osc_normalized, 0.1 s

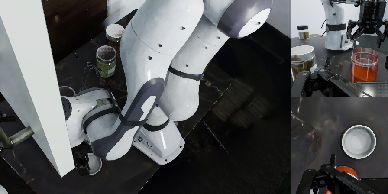R 38 -44 90, -8 -14 -99, -85 52 -1, 88. L 218 87 150, -59 -81 -3, -81 59 0, 88. Camera -227 121 1004, 29 -44 -85, -67 -73 15

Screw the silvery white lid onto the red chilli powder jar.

[-0.003, 0.000, -0.018, 0.002, 0.001, 0.011, -1.00, -0.001, 0.009, 0.005, 0.000, 0.000, 0.000, -1.00]
